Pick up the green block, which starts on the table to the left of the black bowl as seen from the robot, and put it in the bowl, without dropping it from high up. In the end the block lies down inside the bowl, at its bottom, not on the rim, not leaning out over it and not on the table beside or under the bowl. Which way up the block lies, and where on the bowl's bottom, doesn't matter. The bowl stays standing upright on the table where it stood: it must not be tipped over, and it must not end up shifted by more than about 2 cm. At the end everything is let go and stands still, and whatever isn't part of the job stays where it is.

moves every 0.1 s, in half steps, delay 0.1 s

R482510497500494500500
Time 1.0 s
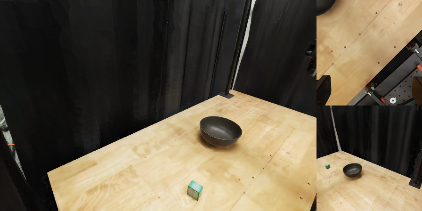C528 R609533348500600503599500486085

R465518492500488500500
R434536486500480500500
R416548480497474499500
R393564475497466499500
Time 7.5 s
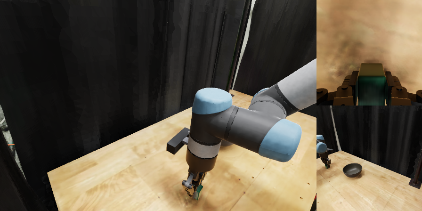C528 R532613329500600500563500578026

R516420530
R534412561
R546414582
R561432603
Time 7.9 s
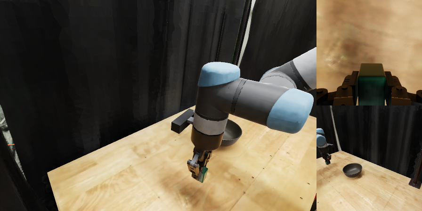C528 R535599335501600500563500578026

R564446609
R568466616
R569472617
R570484619
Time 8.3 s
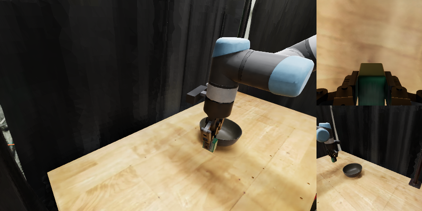C528 R547590355500600500563500578026

R570488619
R570498619
R570502619
R565508606
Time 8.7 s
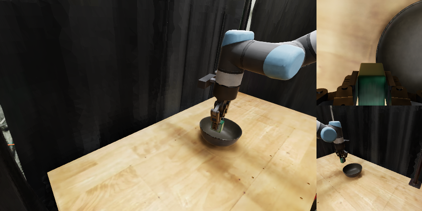C528 R559588377500600500563500578026

R556510592
R542512568
R533512552
R521508532
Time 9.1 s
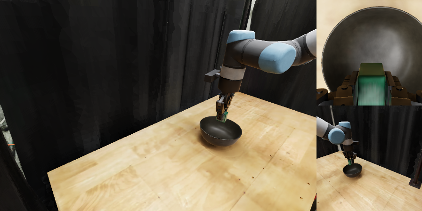C528 R568589392500600501563500578026

R514508520
R507506508
R505506504
R504504502
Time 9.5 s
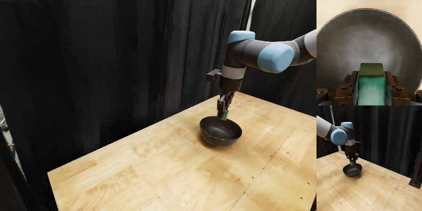C528 R570590396500600500563500578026

R504504502
R503504501
R503504501
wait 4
R497520495
R496538489
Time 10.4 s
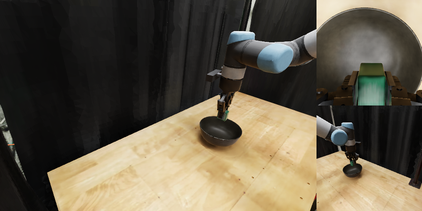C528 R571590396500600500563500578026

R495566487
R496578489
R496580493
R496570493
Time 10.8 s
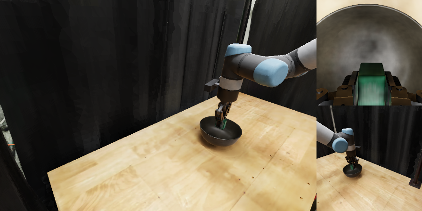C528 R570602395500600500563500577026

R497554495
R497542495
R497526495
R497518495
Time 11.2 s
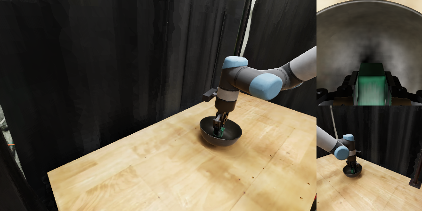C528 R570611394500600500563500577026

R499510494
R499508494
R497504495
R498502497
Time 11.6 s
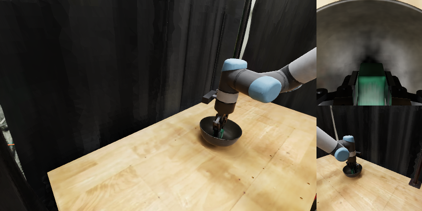C528 R570613394500600500563500577026

R498502497
R498502497
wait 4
R499500498500500500524
R500500500500500500524
R500498500500500500524
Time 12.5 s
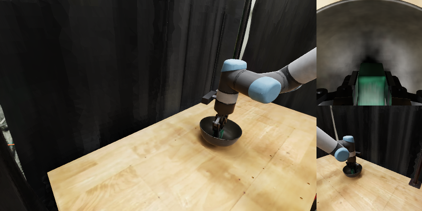C528 R570613394500600500563500578034

R500498500500500500516
hold
hold
R500486500
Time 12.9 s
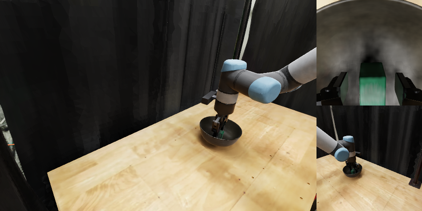C528 R570613394500600500563500578050

R500476500
R501450502
R499430503
R499402503501500502535
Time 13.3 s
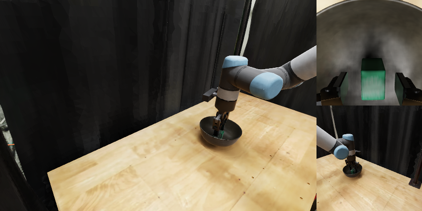C528 R570608393501600500563500578050

R499390503501500502535
R499392503501500502534
R500404504500500500521
R500432504500500500508
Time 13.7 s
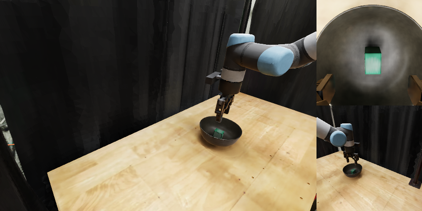C528 R570590393500600499563500578081

R500448504
R501474502
R501484502
R501496502
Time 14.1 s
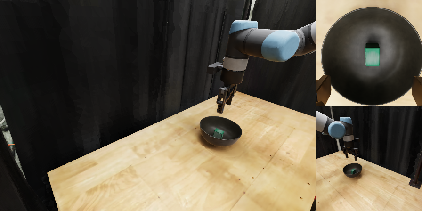C528 R570582393500600499563501578085

R500496504
R502496503
R501496502
hold
hold
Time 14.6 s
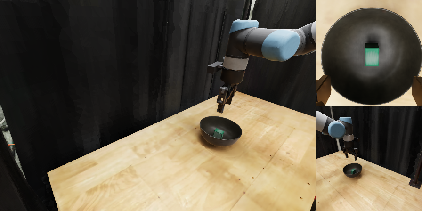C528 R570582394500600500563500578085

hold
hold
hold
hold
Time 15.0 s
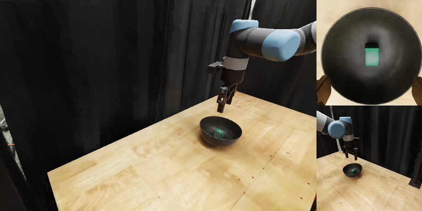C528 R570582394500600499563500578085

hold
hold
hold
hold
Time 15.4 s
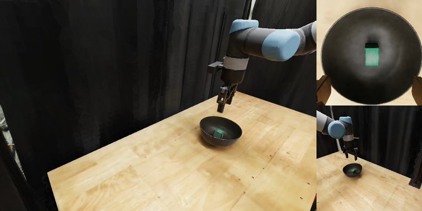C528 R570582394500600500563500578085

hold
hold
hold
hold
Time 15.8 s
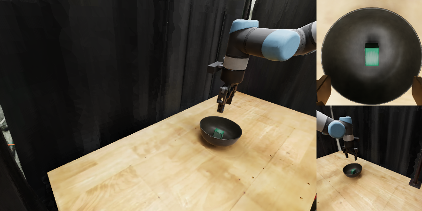C528 R570582394500600500563500578085

done
